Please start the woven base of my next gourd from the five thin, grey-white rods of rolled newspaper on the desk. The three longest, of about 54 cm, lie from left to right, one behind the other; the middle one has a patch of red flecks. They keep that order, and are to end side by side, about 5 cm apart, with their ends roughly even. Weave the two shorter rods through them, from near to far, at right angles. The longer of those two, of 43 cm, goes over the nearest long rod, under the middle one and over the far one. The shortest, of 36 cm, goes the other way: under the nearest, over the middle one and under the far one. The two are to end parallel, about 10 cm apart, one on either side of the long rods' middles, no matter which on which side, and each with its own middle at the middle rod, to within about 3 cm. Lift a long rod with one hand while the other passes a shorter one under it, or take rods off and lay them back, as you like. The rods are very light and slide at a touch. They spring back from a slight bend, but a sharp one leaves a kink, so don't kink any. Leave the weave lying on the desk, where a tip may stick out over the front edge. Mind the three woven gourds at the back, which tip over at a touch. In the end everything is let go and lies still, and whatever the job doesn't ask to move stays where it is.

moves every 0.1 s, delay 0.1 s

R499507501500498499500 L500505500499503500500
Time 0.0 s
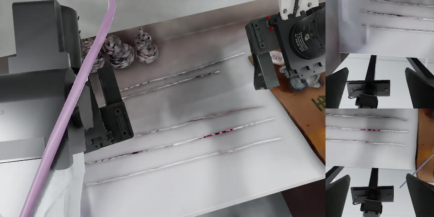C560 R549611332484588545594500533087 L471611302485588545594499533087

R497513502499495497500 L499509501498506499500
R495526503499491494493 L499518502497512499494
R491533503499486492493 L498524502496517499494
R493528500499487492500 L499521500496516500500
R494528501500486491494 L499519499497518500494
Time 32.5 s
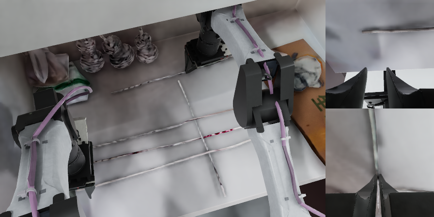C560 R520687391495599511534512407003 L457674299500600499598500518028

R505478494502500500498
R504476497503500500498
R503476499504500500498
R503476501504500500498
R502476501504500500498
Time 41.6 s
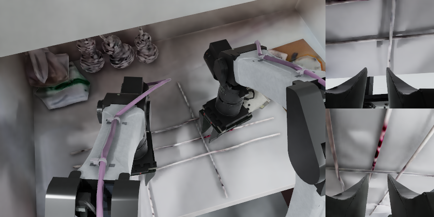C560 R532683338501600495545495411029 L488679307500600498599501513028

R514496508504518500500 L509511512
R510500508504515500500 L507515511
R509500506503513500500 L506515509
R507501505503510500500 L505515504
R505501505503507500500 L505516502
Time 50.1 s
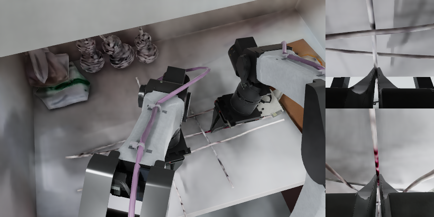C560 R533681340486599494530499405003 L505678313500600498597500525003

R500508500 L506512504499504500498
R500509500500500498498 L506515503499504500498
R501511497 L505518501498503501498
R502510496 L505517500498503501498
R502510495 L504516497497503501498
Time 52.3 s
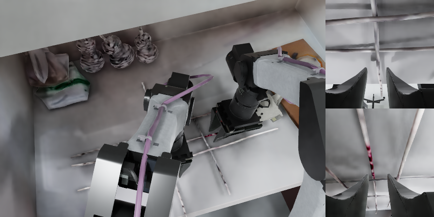C560 R535683337489599490529493405029 L506683311499600493598502521028

R521465505507499501500 L474464500506500499500
R521472505506499501500 L474466502507499498500
R522476503505498501500 L469471496505499499500
R522479501504498501500 L465477488
R525478500505498501500 L461478485
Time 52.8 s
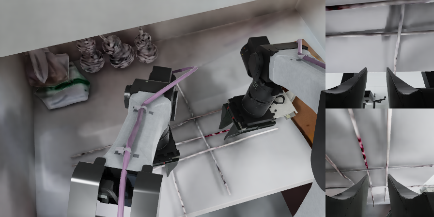C560 R541676336489599491528495404029 L496675309500600495598501522028

R518481503505498501500 L472480491503501500500
R513485502504498501500 L476481493504501500500
R510488502503498500500 L478483491503501500500
R510488502503498500500 L476483490
R510487503504499500500 L479484492
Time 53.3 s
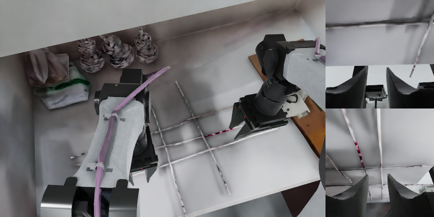C560 R545673335488599492529496404029 L487671306501600496598500521028

R509487504504499501500 L483485493
R509488504504499500500 L486487494
R507489504503499500500 L487487494
R506489504504499500500 L488488495
R505489505504499501500 L488487494
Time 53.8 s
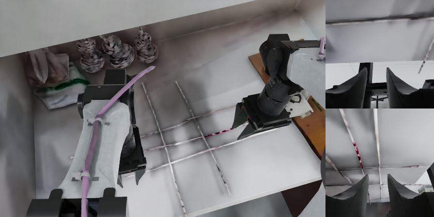C560 R547673334489599492530496405029 L482669304501600496598500521028

R505489505504499501500 L488487494
R504491505503500501500 L488488495
R502494504 L491489496
R500497502 L494490496
L495490496
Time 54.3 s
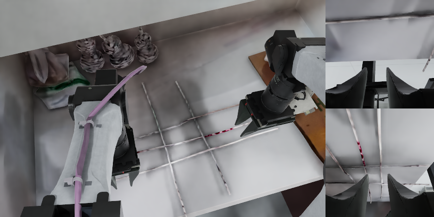C560 R548670336488599495530499405029 L479668303501600496598500520028

L496490497
L496491497
L496491497
L496492498
L497496499
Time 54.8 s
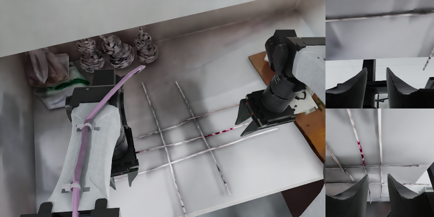C560 R548670336488599495530499405029 L478666303501600498598500521028

hold
hold
hold
hold
hold
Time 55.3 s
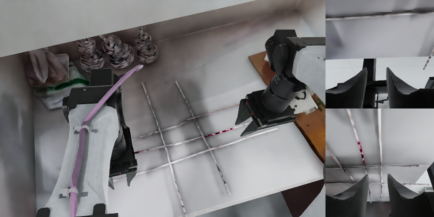C560 R548670336488599495530499405029 L478666303500600498598500521028

hold
hold
hold
hold
hold
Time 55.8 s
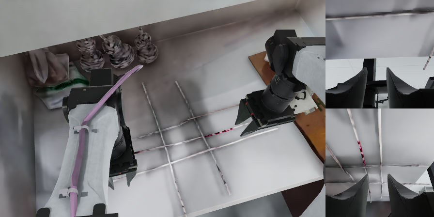C560 R548670336488599495530499405029 L478666303500600498598500521028

hold
hold
hold
hold
hold
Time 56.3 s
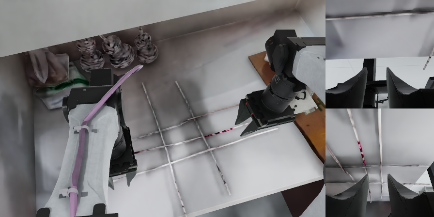C560 R548670336488599495530499405029 L478666303500600498598500521028

done
